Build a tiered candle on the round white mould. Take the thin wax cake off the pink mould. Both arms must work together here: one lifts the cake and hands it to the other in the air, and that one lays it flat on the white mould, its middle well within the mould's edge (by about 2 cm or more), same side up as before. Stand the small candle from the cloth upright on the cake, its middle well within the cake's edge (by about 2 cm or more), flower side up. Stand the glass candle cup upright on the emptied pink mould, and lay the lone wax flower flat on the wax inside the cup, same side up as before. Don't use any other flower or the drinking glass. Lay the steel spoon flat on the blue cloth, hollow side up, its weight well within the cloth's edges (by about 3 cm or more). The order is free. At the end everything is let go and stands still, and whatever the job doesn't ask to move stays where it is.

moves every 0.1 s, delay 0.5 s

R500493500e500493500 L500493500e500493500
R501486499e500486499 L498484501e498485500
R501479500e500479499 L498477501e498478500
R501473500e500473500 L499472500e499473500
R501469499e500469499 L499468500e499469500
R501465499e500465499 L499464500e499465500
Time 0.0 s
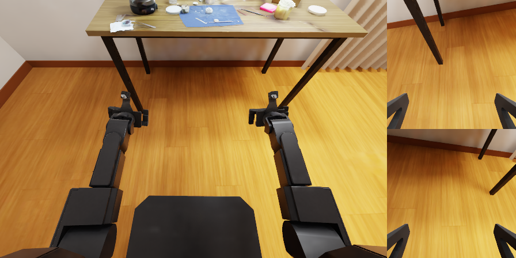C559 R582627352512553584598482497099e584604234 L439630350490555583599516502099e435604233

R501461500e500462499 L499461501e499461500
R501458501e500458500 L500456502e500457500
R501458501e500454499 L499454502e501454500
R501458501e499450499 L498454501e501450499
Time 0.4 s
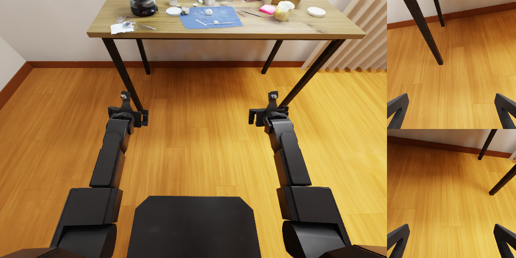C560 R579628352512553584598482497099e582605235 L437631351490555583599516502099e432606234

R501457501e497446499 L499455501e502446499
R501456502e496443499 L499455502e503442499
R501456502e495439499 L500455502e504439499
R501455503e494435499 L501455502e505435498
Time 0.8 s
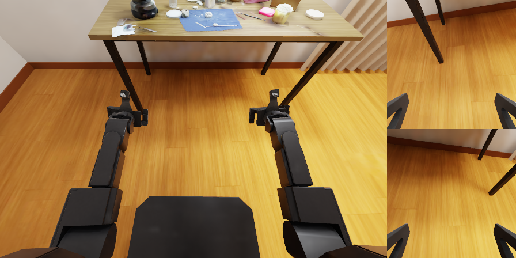C559 R583624352512554583598482497099e586603234 L440628350489557581599515503099e436604233

R501462503e492439499 L501461502e506438498
R501468503e491442498 L501468503e507442498
R502468502e490439497 L501466502e508438498
R502471501e490442497 L501470501e508441498
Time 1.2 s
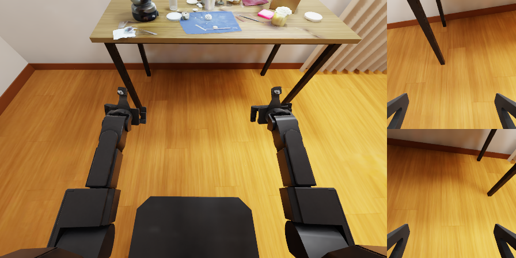C559 R579620350512555583598482498099e583603233 L436624348488557581599515503099e431604231

R502467501e490438497 L501466502e508437498
R501471501e490441497 L500469501e508440498
R501466502e490437498 L501465502e508436498
R501470501e490440498 L500468502e508439498
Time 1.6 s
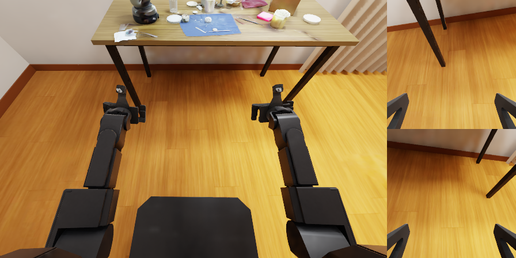C560 R580620350512554583598482497099e584605233 L436624349489556582599515503099e430606232

R502472502e490443497 L501470502e508442498
R502468501e490439497 L500466502e508438498
R501471501e490442498 L500470501e508441498
R501467501e490438497 L501466502e508437498
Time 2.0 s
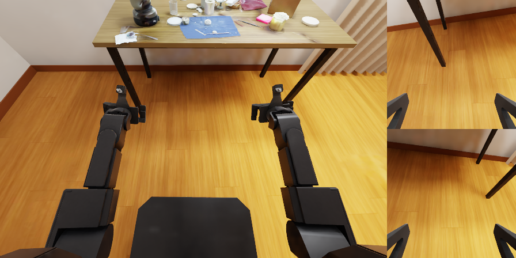C559 R576620349512554583598482498099e581604232 L433624347489557582599515503099e428605231

R501471501e490441497 L500469501e508440498
R502466502e490437497 L501465502e508436498
R502470501e490440497 L500468501e508439498
R502472502e490443497 L501470502e508442498
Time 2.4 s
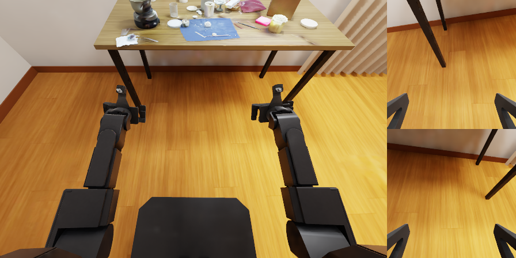C560 R578623350512554584598482497099e583608233 L435627349489556582599515503099e430609233

R502469501e490439498 L500466502e508438498
R501472501e490442497 L500470501e508441498
R501467501e490438498 L500466502e508437498
R501471501e490441498 L500469501e508440498
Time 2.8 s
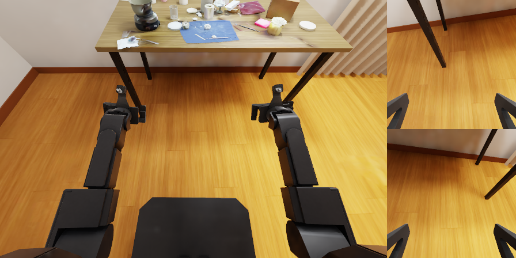C558 R583615354512554583598482497099e588599238 L440619353489557582599515503099e434601237

R502466502e490437497 L500464502e508436498
R502470501e490440497 L500468502e508439498
R502472502e490443497 L500470502e508442498
R502469501e490439497 L500466502e508438498
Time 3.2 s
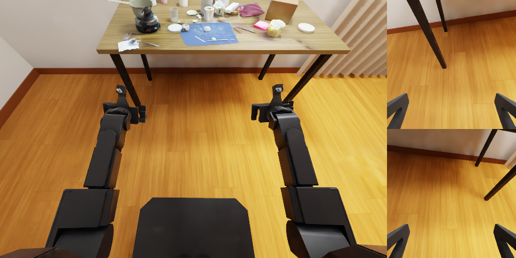C560 R578621349513554584598482497099e581606232 L434625349490556582599515502099e428607233

R501472501e490442497 L500470501e508441498
R501467502e490438498 L500466502e508437498
R501471501e490441497 L500469501e508440498
R502466502e490437497 L500465502e508436498
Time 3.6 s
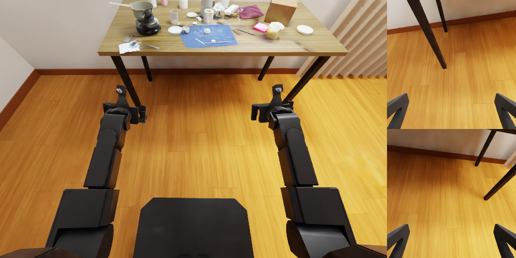C560 R580618353512554583598482498099e585602236 L437622351489556582599515503099e432604235

R502470501e490440497 L500468502e508439498
R502472502e490443497 L501470502e508442498
R502469501e490439497 L500467502e508438498
R501472501e491442498 L500470501e508441498
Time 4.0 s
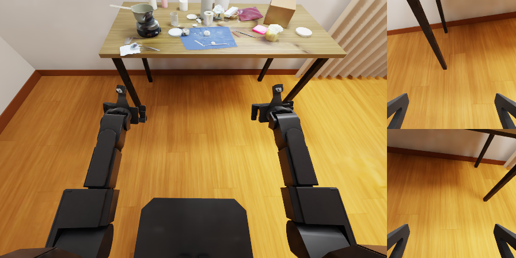C559 R581620353512554583598482497099e585605236 L438624351489556582599515503099e432606235

R501467501e490438497 L500466501e508437498
R502471501e491441497 L500469501e508440498
R502466502e490437497 L500465502e508436498
R502470501e490440497 L500468502e508439498
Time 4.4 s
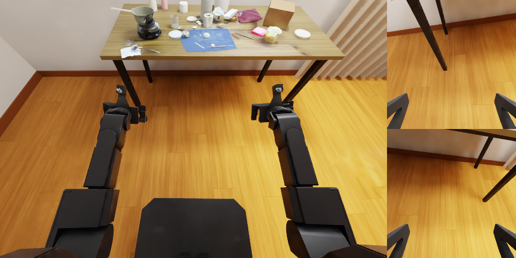C560 R578618354511554584598482498099e584602238 L435622352488556582599515504099e430603235

R502472502e490443497 L501470502e508442498
R502469501e490439497 L500467502e508438498
R501472501e491442497 L500470501e508441498
R502474501e490445497 L500473501e508444498
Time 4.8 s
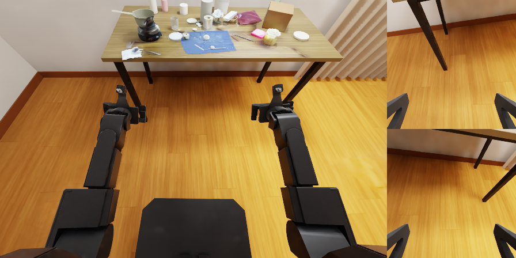C559 R581618353511554583598482498099e586602236 L437622350488557582599515504099e433604234

R502478501e490448497 L500476501e508447498
R501481500e491451497 L500479501e508450498
R502483500e491453498 L499481500e507453498
R502484499e491456498 L498485499e506455498
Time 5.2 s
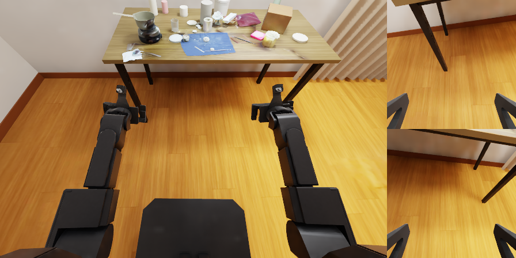C559 R578619351511553584598482498099e583604234 L435623349488556582599515504099e430605232

R501483499e491459498 L499484500e506458498
R498484499e491462498 L499483500e506461499
R497484500e493465499 L500483500e505464499
R499484500e495467499 L501483500e505467499
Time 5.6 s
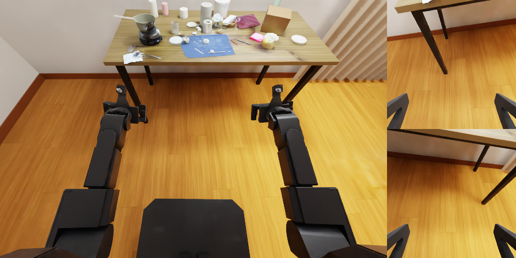C560 R580620350512553584598482498099e584604232 L437623348490554583599515502099e431605231

R500483500e496470499 L501484500e505470499
R500483500e496473499 L501483500e504473499
R500483499e497475499 L500483500e503475499
R500483499e499478499 L499482500e501478499
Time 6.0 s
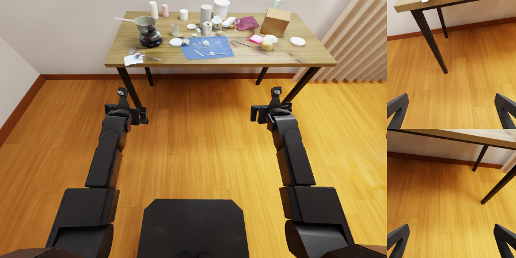C559 R580622353512553584598482497099e583603235 L436625351489555583599516502099e431604234

R500484499e499481499 L498483500e501481499
R499487500e499484499 L499485500e501484499
R500490499e499487499 L498488500e501487499
R500493499e499490499 L499491500e501490500
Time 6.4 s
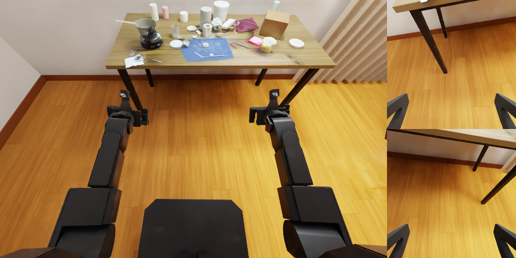C559 R580625353512553584598482498099e583603235 L437628351489555583599516502099e432604233

R500496500 L499494500
R500497500 L499496501
L499496501
L499496501
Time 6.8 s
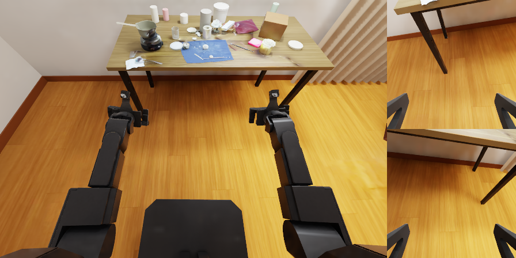C560 R576627351513553584598482496099e578605234 L434630351491555583599516501099e428606234

L499496501
L499496501
L499497501
L499498501
L499498501
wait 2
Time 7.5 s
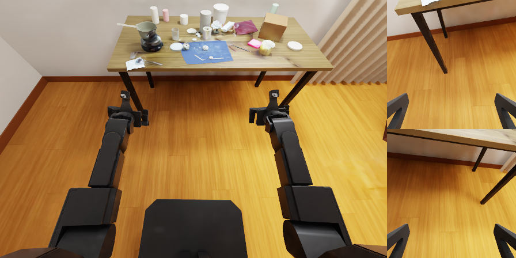C560 R580627350512553584598482497099e582605232 L437631349490556583599516501099e432606232

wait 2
R505496495497496498500 L506496493502505504500
R510494490495492497500 L512493486505510508500
R524486483493487494500 L520492473506517512490
R533480479491484492500 L525489467508522516490
R537476479492484490500 L527485466509523517488
R533477480492483491500 L530484467509524516493
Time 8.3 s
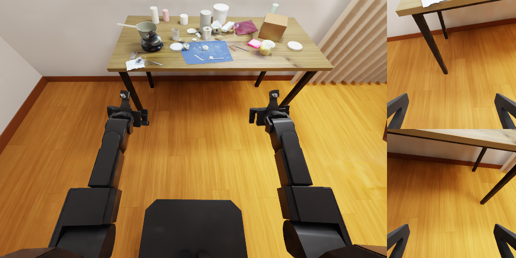C560 R580628350511554583598482498099e583605232 L437630349490554583599517501099e431606231

R529480479491483492500 L530483467509524516489
R532480479490483491500 L529485466509523516493
R531480479490483491500 L531485465509524516489
R533481480491483491500 L532487464508524516493
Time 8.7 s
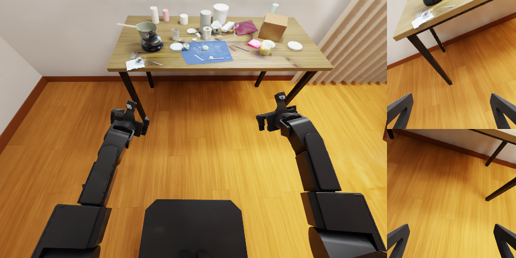C560 R585626342498565576595478522099e597599228 L443627340501544590592535482087e424604222

R531483480490483491500 L530486464509524516489
R533486479489484491500 L531486464509524515493
R531485481489484492500 L531487463508523515489
R533483482489484491500 L531486463508523515493
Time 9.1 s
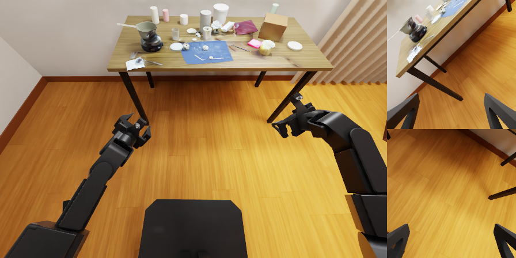C560 R595620332485577562583475550099e616587226 L453621328521533592570560462072e412598214

R533483482489484491500 L531485463508524514490
R534484481489485491500 L531485463508524515494
R533484480489485492500 L530486462508523515489
R533483480489485492500 L531483463508524514493
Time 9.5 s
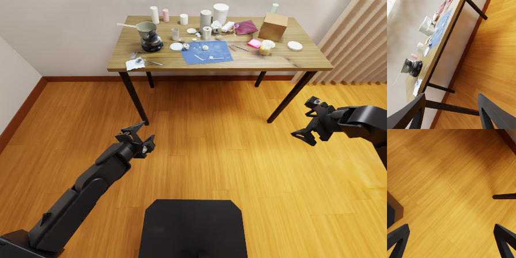C560 R604615321478587545564478574099e630571225 L463617316543528586538581455058e400590212

R532483482490486492500 L529483465508523514490
R530483484490487493500 L528479471509522512494
R522487489493491495500e507470509 L522481479507516508495
R518490495496496496500e506475506 L515485485504510504500
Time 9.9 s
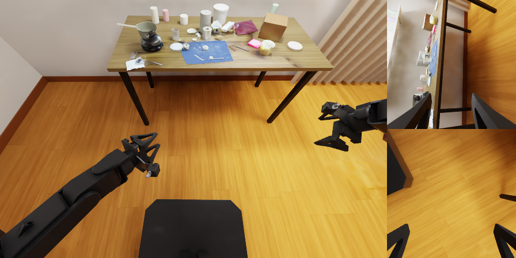C560 R614610311478595524539486591099e639556229 L474613303561531573502591459044e391582214

R513492495498498496500 L508491491502505502500
R507494500 L504494495501503500500
R505495500 L503495498
R505495501 L502497498
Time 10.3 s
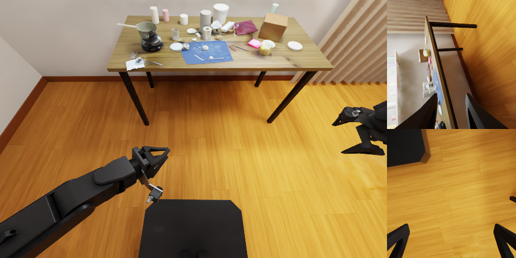C560 R623606303483598505516498599099e642545233 L483609291573539556472592473032e386577220

R505494501 L502496498
R505495501 L502497498
R505495500 L501496499
R503496501 L501496499
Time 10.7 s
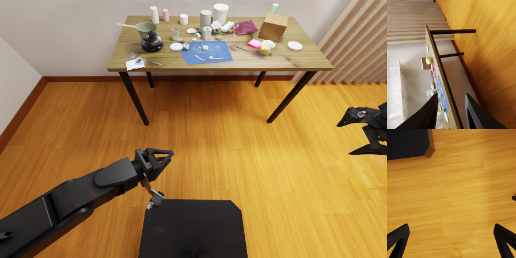C560 R625605301485599502513500599099e644541234 L486607288575539553469592476031e385576222

R502497501 L501498499
R501497501 L501498499
hold
R501498500
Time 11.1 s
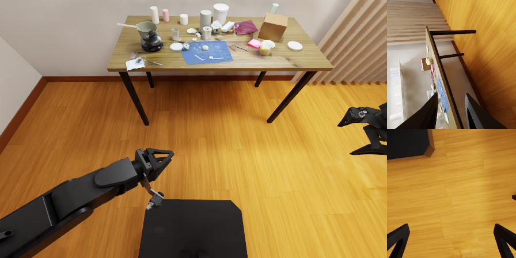C560 R626604301486599502513500599099e644540234 L486607288575539553468592477031e385576222

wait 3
B505499502
B510499503
B515498503
B519497503
B520497503
B520496503
B520496503
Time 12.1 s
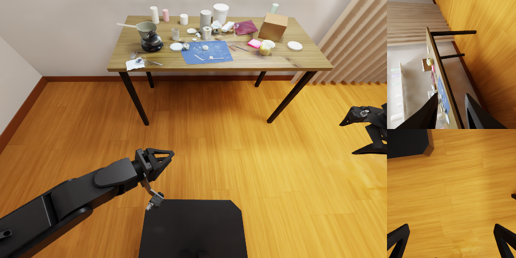C560 R626604301486599502514500599099e644540234 L486607288576539552468592477031e385576223

B520496504
B520496504
B520496504
B520496503
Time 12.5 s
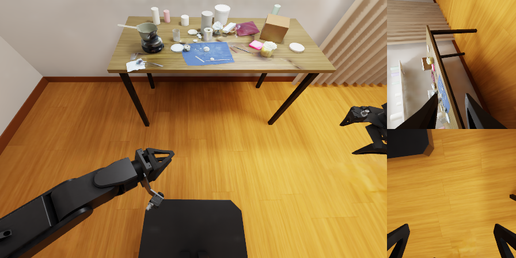C560 R628602307487599502512500599099e647538240 L488605291575539554469592477031e388575224

B520496503
B520496503
B520496503
B520496503
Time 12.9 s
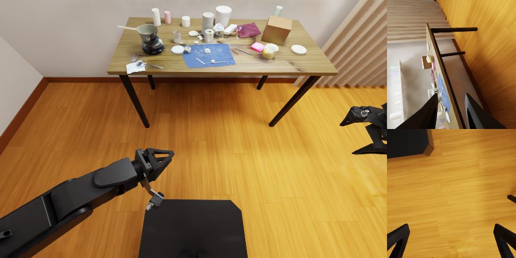C560 R627604305487599502512500599099e646540238 L487607289575539554469592477031e387576222

B520496503
B520496504
B520496504
B520496503
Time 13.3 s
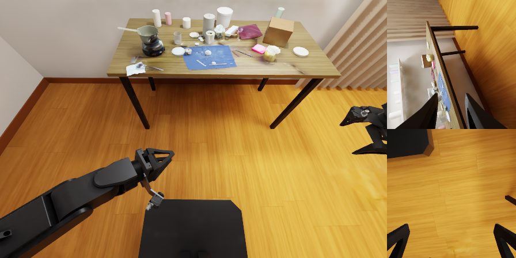C560 R627604304487599502512500599099e645540237 L487607289575539553469592477031e387576223

B520496503
B520496503
B519496503
B519496504
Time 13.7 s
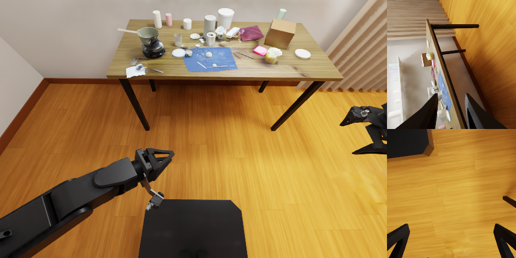C560 R626605302487599502513500599099e644541234 L486608288576539552468592477031e385577223

B519496504
B520496504
B520496503
B520496503
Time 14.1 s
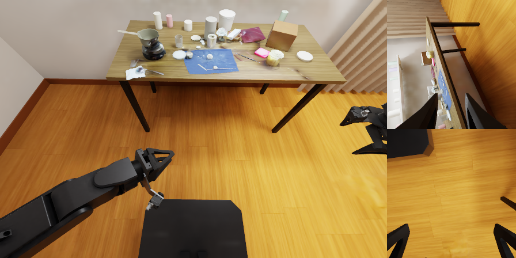C560 R627603302487599502514500599099e644539235 L487606288576539552468592477031e385576223

B520496503
B520496503
B520496503
B520496503
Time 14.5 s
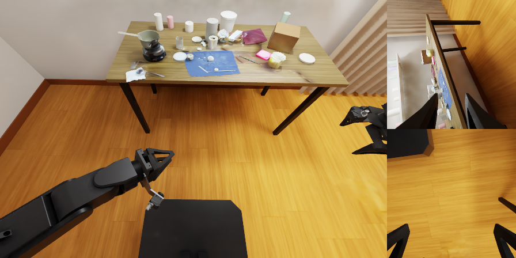C559 R626603302487599502514500599099e643539235 L485606289576539552468592477031e384575224

B520496504
B520496504
B520496504
B520496503
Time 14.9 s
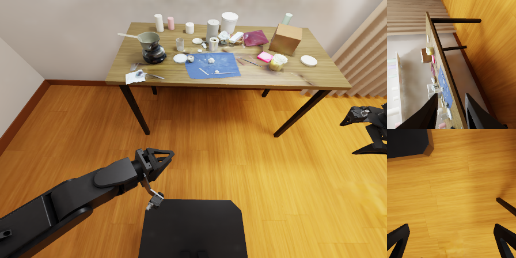C558 R626601303487599502514500599099e643537236 L485604290576539552468592477031e384573225

B520496503
B520496503
B519495503
B519495504
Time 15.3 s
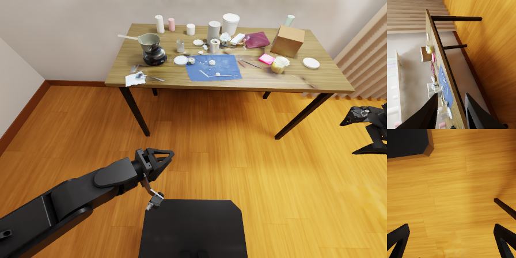C560 R626603303487599502513500599099e644539235 L486606289576539552468592477031e385575223

B519496504
B520496503
B520496503
B520496503
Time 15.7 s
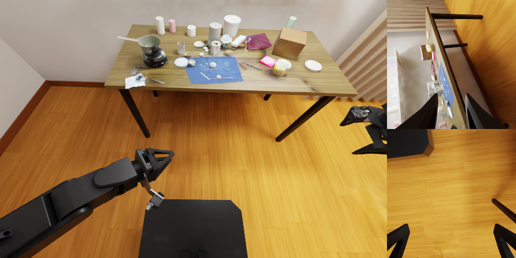C560 R628607299487599502514500599099e645543232 L487610286576539552468592477031e386579221

B520496503
B520496504
B520496504
B520496503
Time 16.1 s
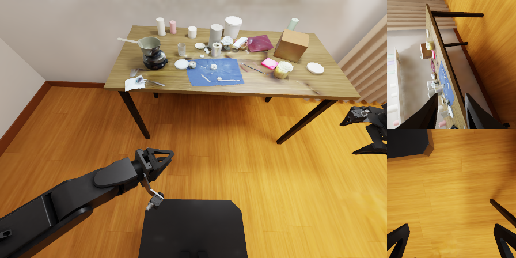C560 R625604303486599502512500599099e644540235 L485607286575539554469592477031e385576219

B520496503
B520496503
B520496503
B520496503
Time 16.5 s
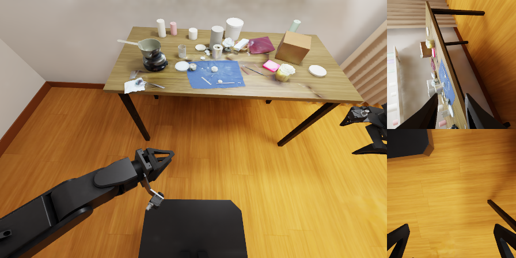C560 R629604304487599502513500599099e647540237 L488607289575539553468592477031e388576223

B520496504
B520496504
B520496503
B519496503
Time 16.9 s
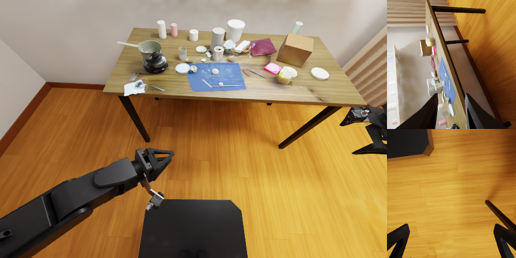C560 R631603306487599502513500599099e649539238 L491606291575539553468592477031e391576224

B519496503
B519495504
B520495504
B520496504
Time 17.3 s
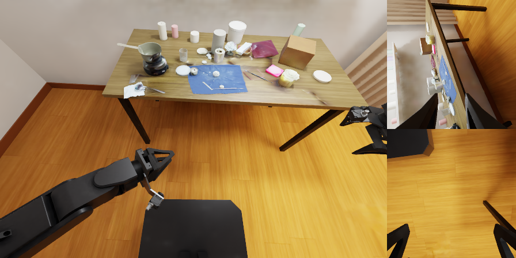C559 R626604305487599502513500599099e644540237 L486607290575539553468592477031e386576224

B520496503
B520496503
B520496503
B520496503
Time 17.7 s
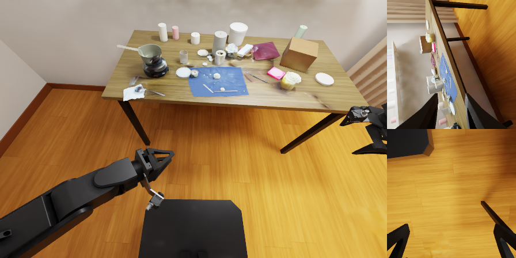C559 R627600300487599502513500599099e645536233 L487603285575539553468592477031e387573219

B520496504
B520496504
B520496503
B520496503
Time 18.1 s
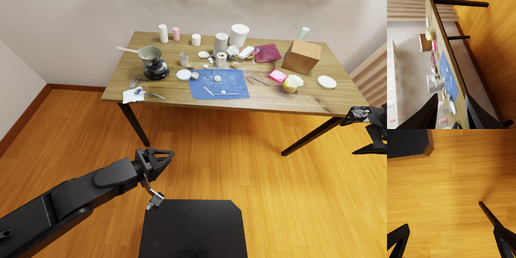C559 R627604305487599502513500599099e644540238 L486607291576539553468592477031e386577225

B520496503
B520496503
B520496504
B519495504
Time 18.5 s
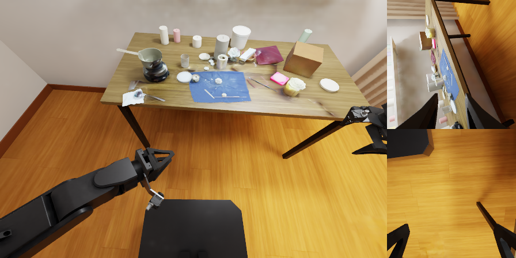C560 R629604305487599502513500599099e647540237 L489607290575539553468592477031e388576225

B519495504
B519495503
B520496503
B520496503
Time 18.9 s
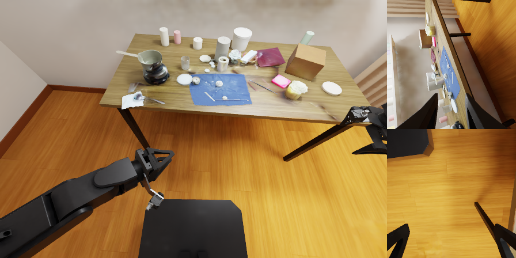C559 R627603305487599502513500599099e645539237 L487606290575539553468592477031e386575225

B520496504
B520496503
B520496503
B520496503
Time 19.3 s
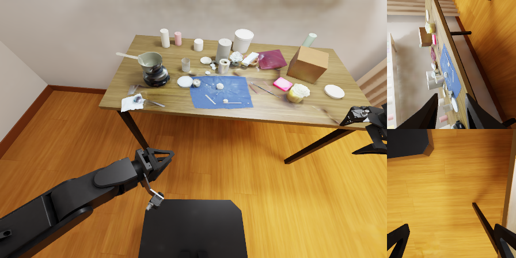C560 R628604304487599502513500599099e646540237 L488607290576539553468592477031e387576224

B520496504
B520496504
B520496504
B519496503
